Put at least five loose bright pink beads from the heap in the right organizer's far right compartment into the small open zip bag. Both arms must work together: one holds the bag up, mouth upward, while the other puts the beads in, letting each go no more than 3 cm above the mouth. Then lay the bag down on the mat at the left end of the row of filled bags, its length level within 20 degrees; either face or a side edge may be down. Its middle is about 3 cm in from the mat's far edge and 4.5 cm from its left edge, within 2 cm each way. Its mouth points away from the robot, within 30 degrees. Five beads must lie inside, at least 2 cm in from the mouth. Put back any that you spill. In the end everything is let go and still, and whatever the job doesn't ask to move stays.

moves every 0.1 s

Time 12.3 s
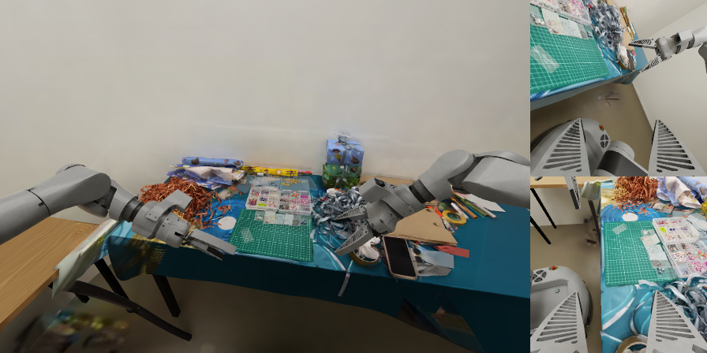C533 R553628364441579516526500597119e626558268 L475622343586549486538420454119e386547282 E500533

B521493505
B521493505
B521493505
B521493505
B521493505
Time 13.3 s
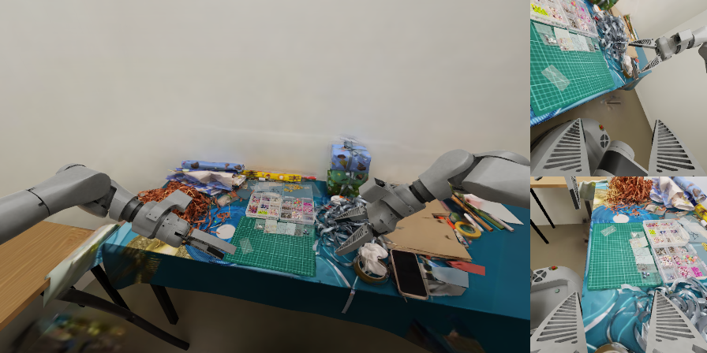C533 R555629365441579515524500597119e629559270 L477623343586549488539420454119e389548281 E500533

B521493505
B521493505
B521493505
B521493505
B521492504
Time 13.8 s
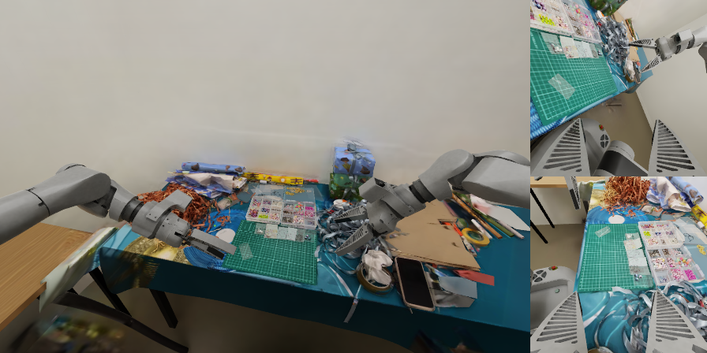C533 R555628363441579516526500597119e628559267 L477623342586549486538420454119e388547281 E500533

B521492504
B521492504
B521493505
B522493505
B522493505
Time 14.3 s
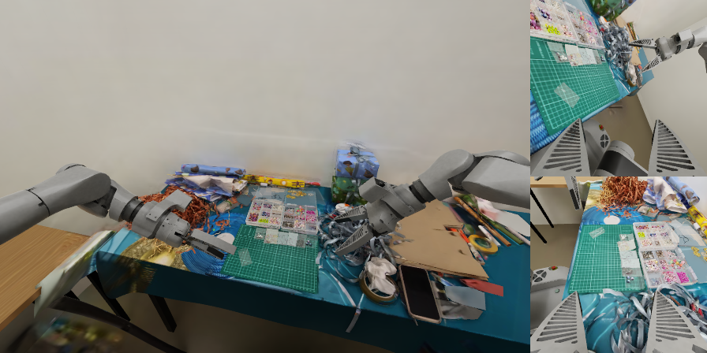C533 R556627364441579516526500597119e629557268 L478621343586549486538420454119e389546282 E500533

B522493505
B521493505
B521492505
B521492505
B521492505
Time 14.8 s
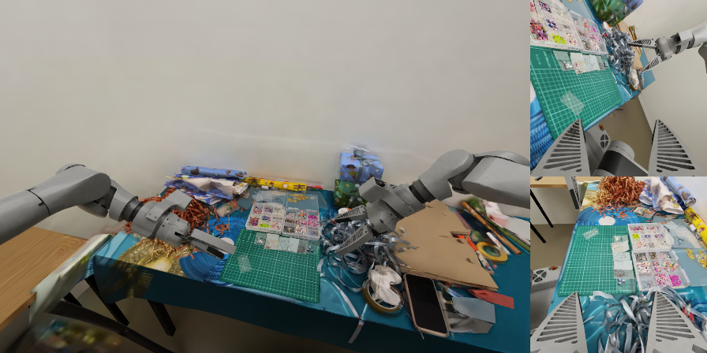C533 R556630366441579516525500597119e629560271 L477624345586549487538420454119e388549284 E500533

B521493504
B521493504
B521493504
B521493505
B521493505
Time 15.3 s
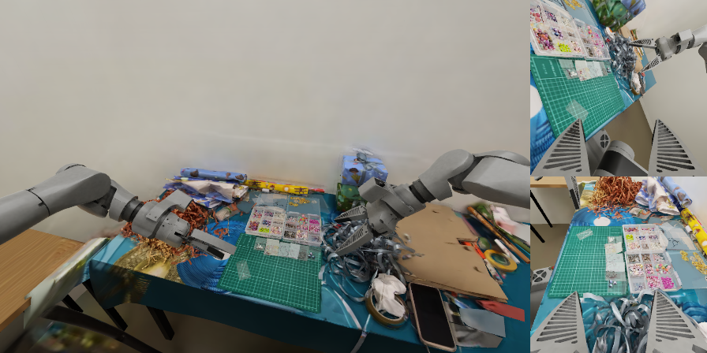C532 R558629365441579515525500597119e632559270 L480623344586549487539420454119e392548282 E500533

B521492505
B521492505
B521492505
B521492505
B521493505
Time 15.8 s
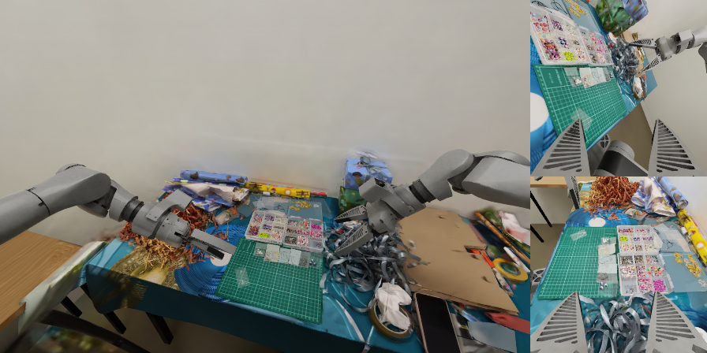C533 R554629363441579516526500597119e627559268 L475623343586549487538420454119e387548281 E500533

B521493504
B521493504
B521493505
B521493505
B521493505
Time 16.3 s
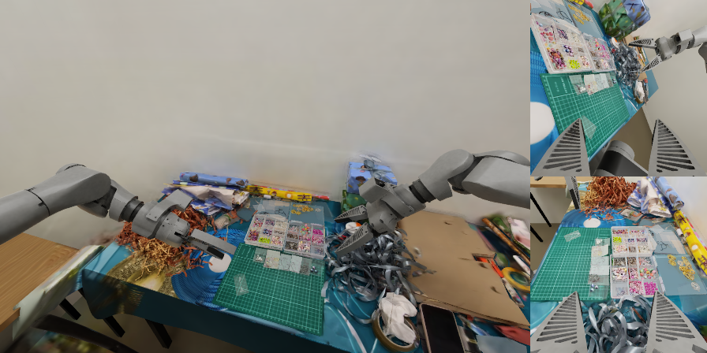C534 R554630360441579516526500597119e627560264 L476624339586549486538420454119e386549278 E500533

B521493505
B521493504
B522493504
B522493505
B522493505
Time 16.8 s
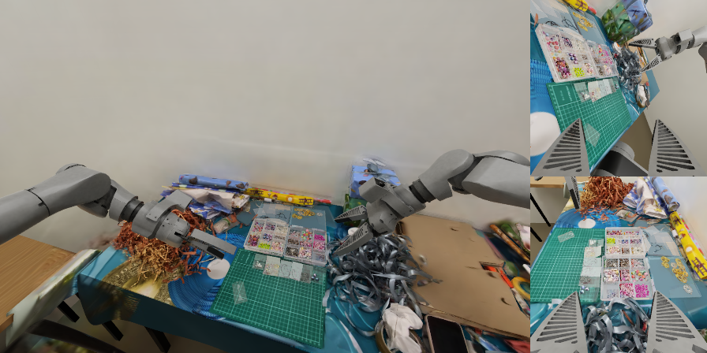C533 R555632363441579516525500597119e628563268 L476627342586549487538420454119e388551281 E500533

B522493505
B521493505
B521493505
B521493504
B521493504
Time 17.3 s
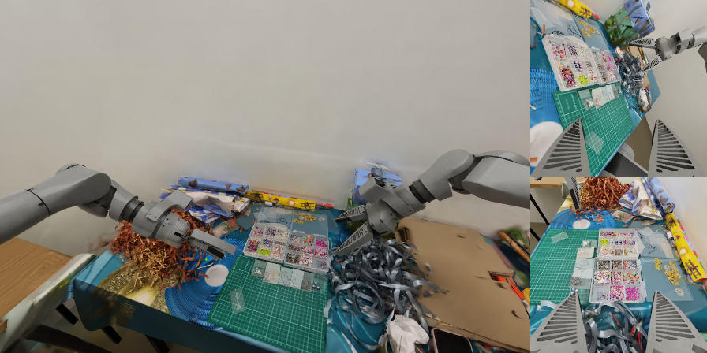C533 R556627368441579516526500597119e629557273 L477621348586549487538420454119e388546286 E500533

B521493505
B521493505
B516495503
B512496502
B507498501
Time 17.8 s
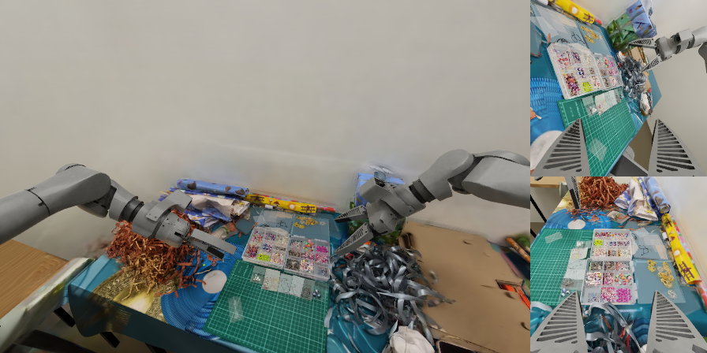C532 R556622366441579516525500597119e629553271 L477617345586549487538420454119e388541283 E500533

hold
hold
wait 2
L502501500501501501500e501499502
L505506501504504503500e503499506
L510511503509509504500e505498510
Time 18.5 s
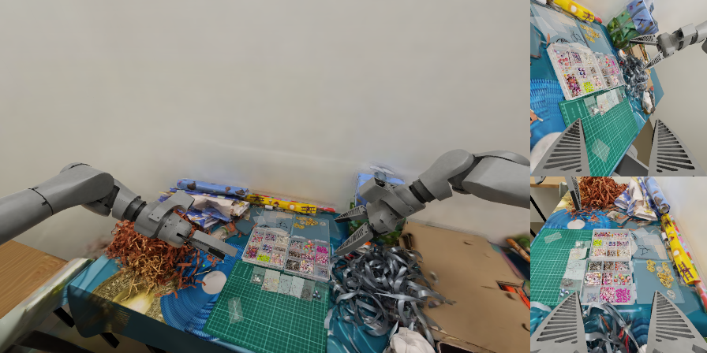C533 R554630365441579516525500597119e628560270 L477627344584552486539423450119e388548284 E500533

L515514505515514506500e508496515
L521514507520518507500e509493518
L524513508524522507500e511491520
L527512507527527508500e514488523
L529510506529531508500e516485525
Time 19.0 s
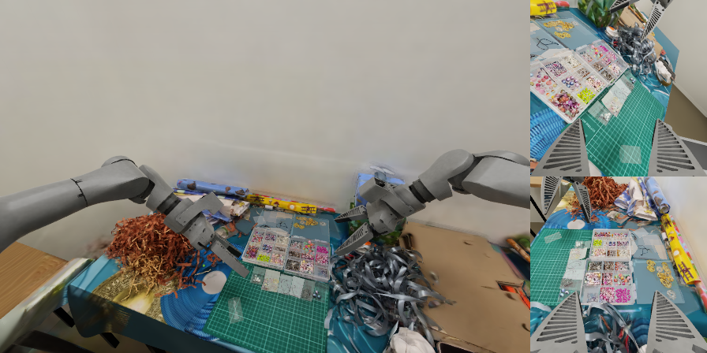C533 R554630365441579516525500597119e628560270 L486637345568570479522453415119e393545293 E500533

L530507503530535507500e518481526
L528504499530539506500e519477525
L525502494529542506500e519474524
L519501487527544506500e519471521
L511501481524544506500e518469518
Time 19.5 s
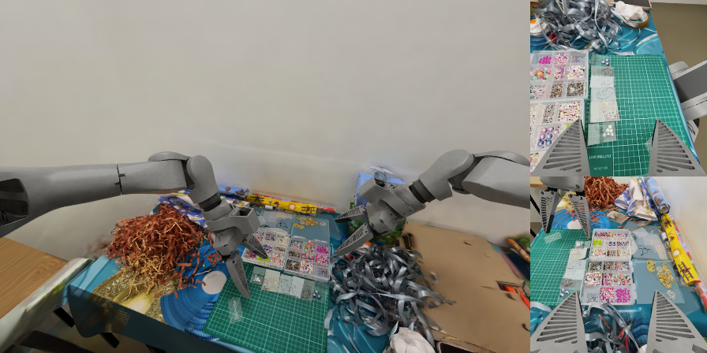C533 R554630365441579516525500597119e628560270 L495644339541588477458496409119e402534305 E500533

L501502478521544506500e517468514
L492503477518543506500e516469512
L484504477514540507500e515470509
L478503478511536507500e514472506
L474503481508531507500e511475504
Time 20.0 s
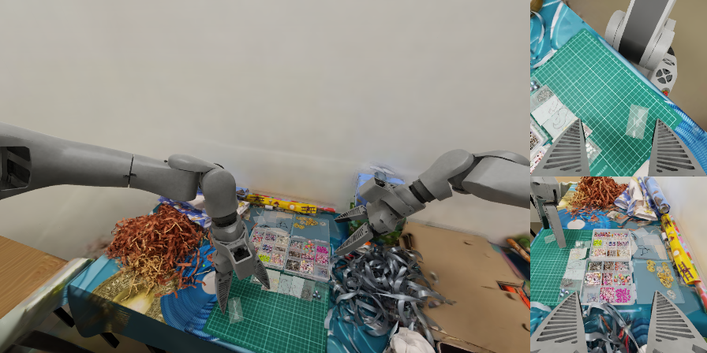C533 R554630365441579516525500597119e628560270 L487649326513597481410504457119e410521310 E500533

L475501485506525506500e509479502
L480500490504518505500e506484501
L488499494502511503500e504490500
L496499498501504501500e501495500
hold
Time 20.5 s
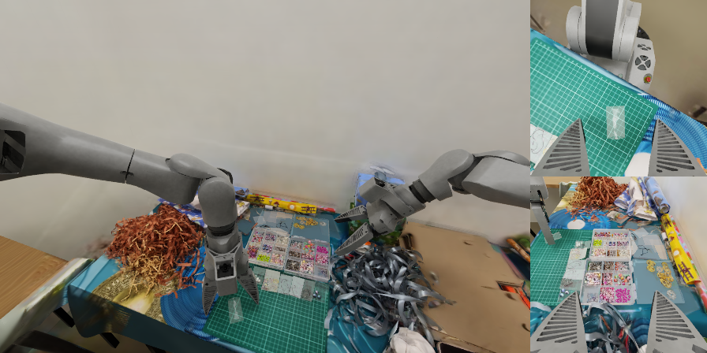C533 R554630365441579516525500597119e628560270 L479649322503599484402500479119e412515311 E500533

hold
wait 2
L501502500500499500495
L502503500500498500495
L502504499500498500494
L502504498500498500494e508494503
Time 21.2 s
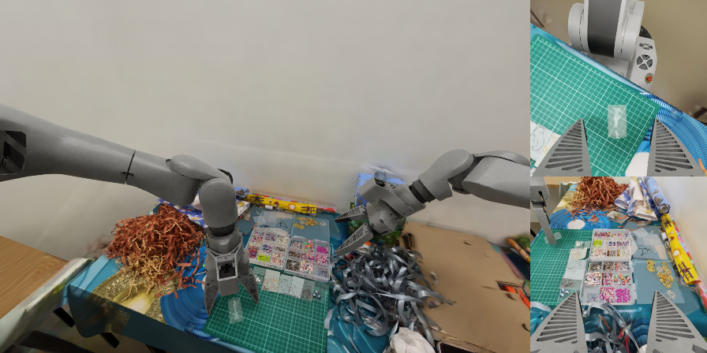C533 R554630365441579516525500597119e628560270 L480650322504599484403500476111e413515311 E500533

L502504497500498500494e509492503
L503500501500499500494
L502501500500500500494
L501503500500500500494
L501503499500500500494
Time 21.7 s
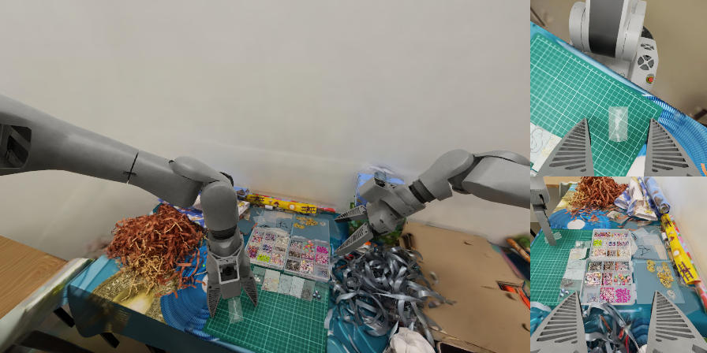C533 R554630365441579516525500597119e628560270 L481651322504599485403500475099e415513312 E500533

L500504499499500500494e506496502
L500504499499500500494e507495502
L501501501500500500494
L501501500500500500494
L500502500500500500494
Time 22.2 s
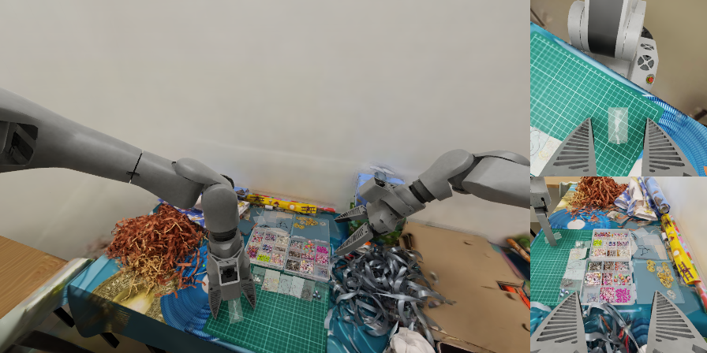C533 R554630365441579516525500597119e628560270 L481653322504599484403500475087e417513312 E500533

L500503500500500500494
L500503500500500500494
L500503499500499500494
L500503500500499500494
L500502499500500500494
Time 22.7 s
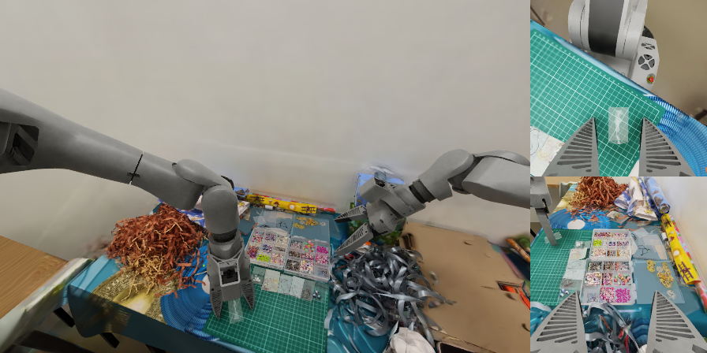C533 R554630365441579516525500597119e628560270 L481654322504599485403500475076e417513313 E500533

L500501499500500500494
L500501499499500500494
L500501499499500500494
L500500498499500500494
L501500498500500500494
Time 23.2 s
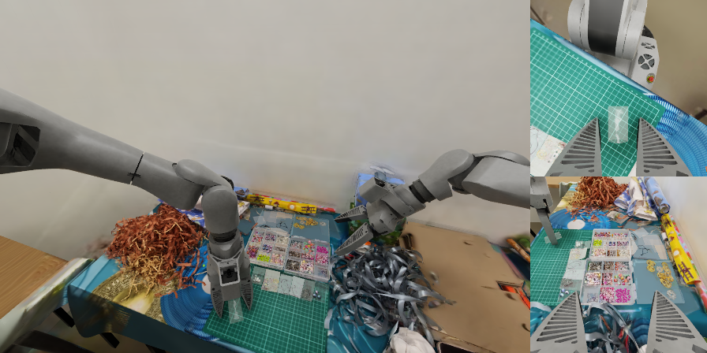C533 R554630365441579516525500597119e628560270 L480654322504599485403500475064e417513313 E500533

L501500498500500500494
L500500498500500500494
L500500499499500500494
L500500500500500500494
L500500499500500500494
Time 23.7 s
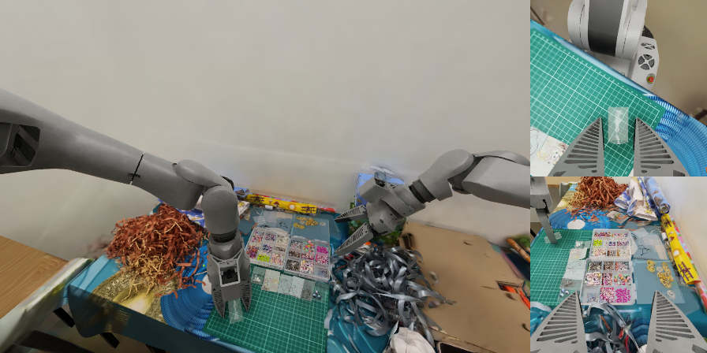C533 R554630365441579516525500597119e628560270 L481654322504599484403500475052e417513313 E500533

L500500499500500500494
L500500500500500500494
L500500500500500500494
L500500500500500500494
L500500500500500500494
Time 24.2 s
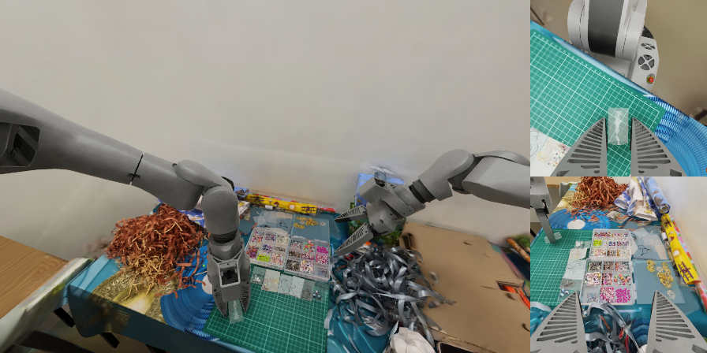C533 R554630365441579516525500597119e628560270 L481654322504599484403500475040e417513313 E500533

L500500500500500500494
L500500500500500500494
L500500500500500500494
L500500500500500500494
L500500500500500500494
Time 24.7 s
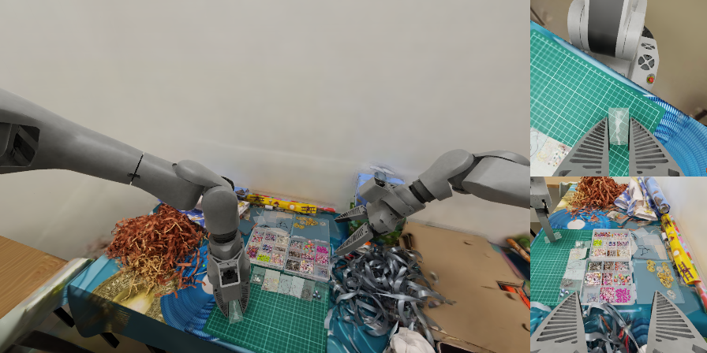C533 R554630365441579516525500597119e628560270 L481654322504599484403500475034e417513313 E500533

L500500500500500500495
L500500500500500500507
hold
hold
hold
hold
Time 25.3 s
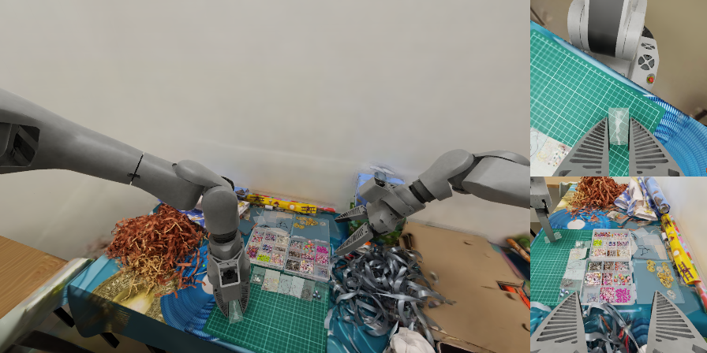C533 R554630365441579516525500597119e628560271 L481654322504599484403500475034e417513313 E500533

R500502501499500500460 L501497501505506501500
R499505502499500499460 L503493502510512502500
R498506503499500499460 L507491501513514502500
R498505503499499499460 L509491501514514501500
R499505503500499498460 L511491501513514500500
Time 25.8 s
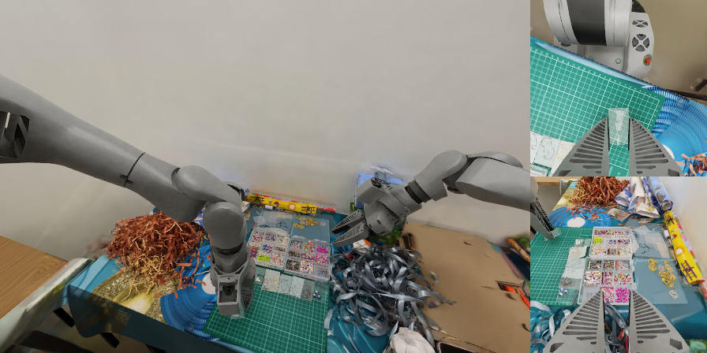C533 R554632366441580514524501597035e626562272 L483651323500600504400500495034e419509313 E500533

R498505503500500498467 L511491501513514500500
R498506503500500499482 L512493502513514499500
R498506503500500499493 L513493501513514499500
R498505503 L514494502513514498500e513493503
R498505503499500499500 L514494502512514497500
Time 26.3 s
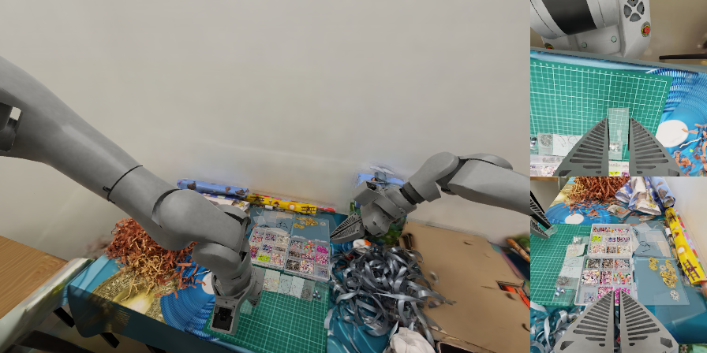C533 R552635367443581513524501597007e625563274 L489648325505596527402500520034e424506313 E500533

R500504503e495506505 L510496501507508498500
R499502503500500499500 L510496500507508498500
R498505502 L512497503510511497500
R499505501 L509498500507508498500
R499505501499500498500 L509497500507508498500
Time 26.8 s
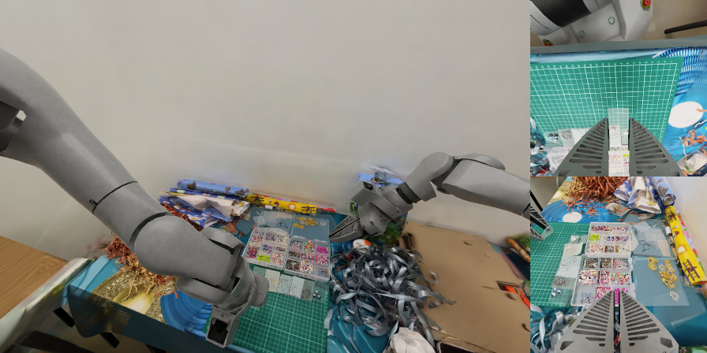C533 R552636368444582513523501597007e624565276 L494646327515591539406500535034e427506315 E500533

R499506501 L512497502509510496500
R498503502 L510499500507508497500
R499503502 L511499500506508497500
R500504502500500499500 L512499501508510496500
R500504502 L511500500507509496500
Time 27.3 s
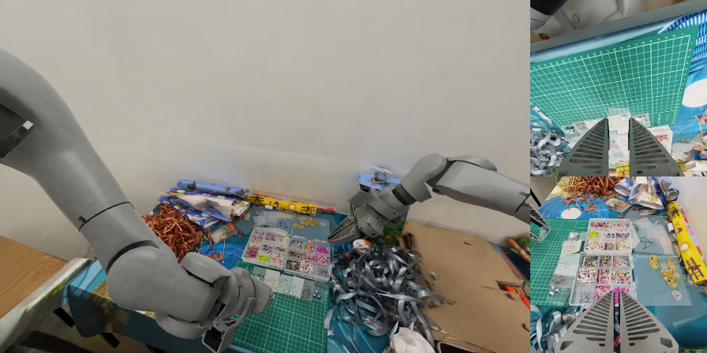C533 R551638368445583512523501597007e623566277 L500645329528583548414500551034e429510316 E500533

R499504503500500499500 L512500499506508495500
R499504503 L513500501507509495500
R499503503499500499500 L512501502506509495500
R500504502 L512501502506509495500
R499503503500500498500 L513500503507509495500
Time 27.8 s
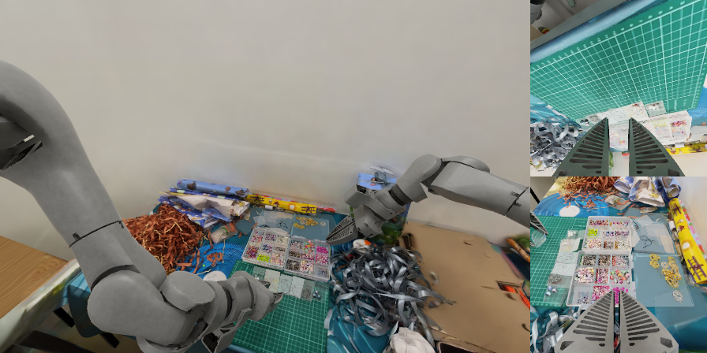C533 R551640369446584511523501597007e621567278 L507644330544573552423500564034e428515317 E500533

R499503502 L513501502506508495500e482519497
R498503502 L513501502505508494500e477519495
R499504503 L511503503505508494500
R499504503499500499500 L511503503505509494500
R499503503e499496506 L512502503505509494500e482517494
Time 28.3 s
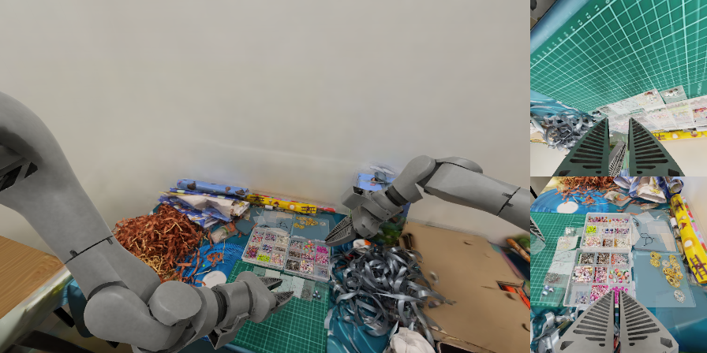C533 R550643369448585510522502597007e620568280 L515643331560562551435501576034e422523316 E500533

R499502503e500495505 L512501504505508494500e478519492
R500499506501500499500 L511503504505507494500
R500500504 L506503503503505496500
R499501503 L508502503502505495500
R499502502 L512500503503507494500e485516492
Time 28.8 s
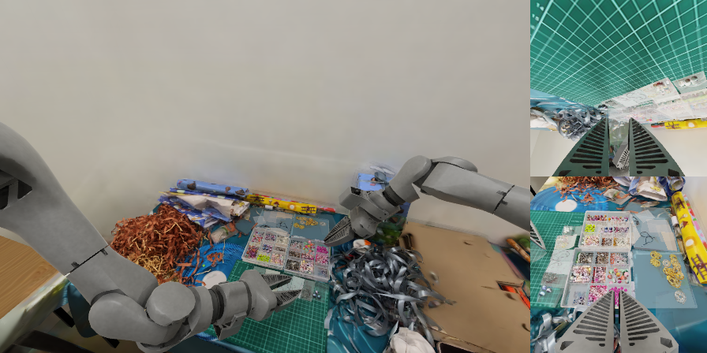C533 R550643370448585510522502597007e620567281 L521643333572551546446501584034e416530314 E500533

R499503502500500499500 L512501503504507494500e483519490
R500503502 L506504503503505496500
R500502502 L506504502502505496500
R500502502500500499500 L509501502502505495500
R500502502e500495505 L509501502502504496500e493514495
